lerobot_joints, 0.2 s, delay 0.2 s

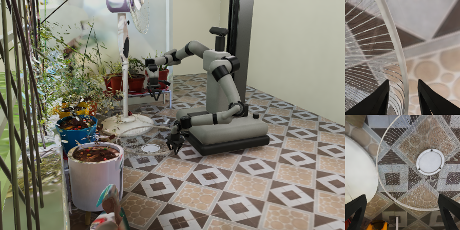R joints -30 65 -29 -125 -23 -53 -91, 358 -178 311, 0 2 -100, 2 100 2, 89. L joints 7 44 -19 -115 -68 -39 -73, 345 144 57, 3 -9 -100, -41 91 -10, 35. Camera 948 1680 896, -34 -88 -34, -93 36 0
{"right_j1.pos": -30.4, "right_j2.pos": 65.1, "right_j3.pos": -28.8, "right_j4.pos": -125.1, "right_j5.pos": -23.3, "right_j6.pos": -53.0, "right_j7.pos": -90.5, "right_grip.pos": 99, "left_j1.pos": 7.0, "left_j2.pos": 44.1, "left_j3.pos": -19.2, "left_j4.pos": -114.7, "left_j5.pos": -67.6, "left_j6.pos": -39.0, "left_j7.pos": -72.7, "left_grip.pos": 39}

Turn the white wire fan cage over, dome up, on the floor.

{"right_j1.pos": -30.4, "right_j2.pos": 65.1, "right_j3.pos": -28.8, "right_j4.pos": -125.1, "right_j5.pos": -23.3, "right_j6.pos": -53.0, "right_j7.pos": -90.5, "right_grip.pos": 99, "left_j1.pos": 6.8, "left_j2.pos": 43.3, "left_j3.pos": -19.5, "left_j4.pos": -113.5, "left_j5.pos": -68.8, "left_j6.pos": -39.8, "left_j7.pos": -71.7, "left_grip.pos": 0}
